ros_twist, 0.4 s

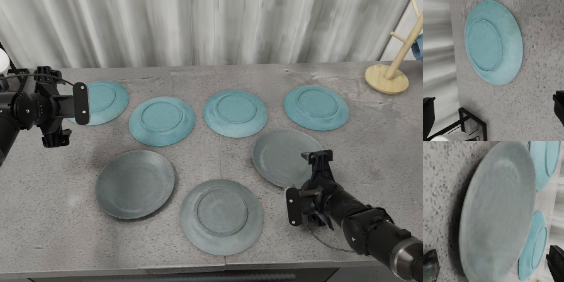R 384 -228 50, 81 14 -57, 56 9 82, 98. L 521 308 151, 73 4 -68, -68 -4 -73, 98. Camera 13 -5 657, 62 -2 -78, -3 -100 0

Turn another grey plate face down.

right_twist: {linear: {x: 0.031, y: 0.006, z: -0.004}, angular: {x: 0.00, y: 0.00, z: 0.00}}
right_gripper: {position: 0.098}
left_twist: {linear: {x: 0.000, y: 0.000, z: 0.000}, angular: {x: 0.00, y: 0.00, z: 0.00}}
left_gripper: {position: 0.098}
